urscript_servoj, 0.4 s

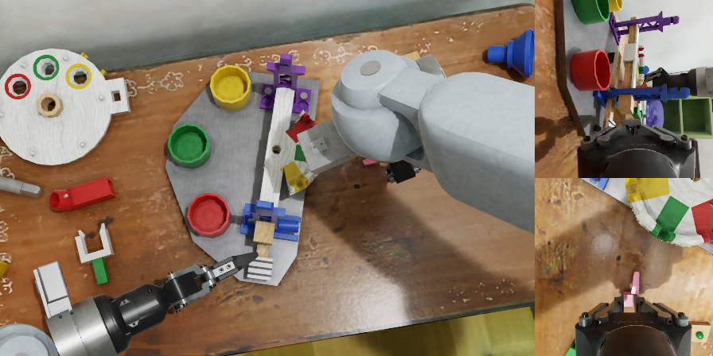R joints 31 70 -100 79 23 -34 -54, 531 -163 17, 8 -22 -97, 94 33 0, 15. L joints 31 -25 54 -106 -132 7 20, 393 30 72, 44 -86 -25, 6 -25 97, 0. Camera 308 -7 864, 23 2 -97, 0 -100 -2
servoj([0.5368, 1.2181, -1.7508, 1.3864, 0.4003, -0.5895, -0.9510]) # right
rq_move(217) # right
servoj([0.5328, -0.4431, 0.9370, -1.8514, -2.2960, 0.1282, 0.3445]) # left
rq_move(255) # left

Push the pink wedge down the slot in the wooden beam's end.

servoj([0.5345, 1.2172, -1.7481, 1.3842, 0.4031, -0.5823, -0.9502]) # right
rq_move(185) # right
